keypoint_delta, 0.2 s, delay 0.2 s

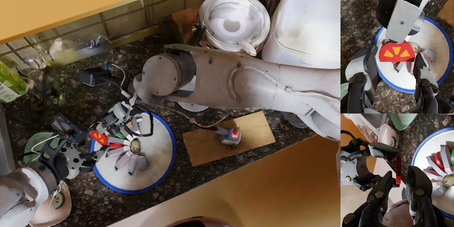R -168 620 176, -70 66 -29, 43 70 57, 21. L -188 642 147, 48 61 63, 79 0 -61, 49. Camera 812, 0 94 33, 100 0 0

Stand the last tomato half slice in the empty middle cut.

R494507494499498495503504500 L500500500467499525535500473
